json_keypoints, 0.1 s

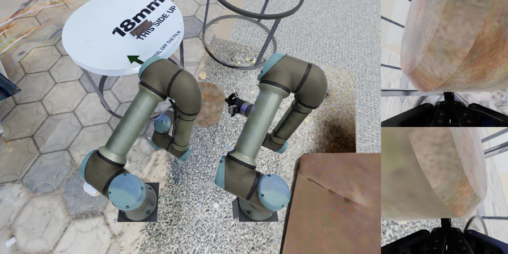R 599 -188 177, 72 44 -53, 57 4 82, 0. L 577 76 172, 78 -31 -54, -58 -4 -81, 0. Camera -151 47 1236, 47 -1 -88, 0 -100 2
{"right": {"points": [512.1, -241.1, 241.1, 593.2, -188.5, 169.3, 604.7, -187.6, 185.7]}, "left": {"points": [483.0, 112.7, 236.5, 571.2, 75.4, 163.5, 582.7, 76.3, 179.8]}}

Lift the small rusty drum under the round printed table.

{"right": {"points": [514.6, -221.0, 248.8, 594.4, -166.6, 176.8, 606.0, -165.4, 193.4]}, "left": {"points": [481.5, 121.0, 244.5, 570.4, 83.4, 172.5, 582.0, 84.4, 189.1]}}
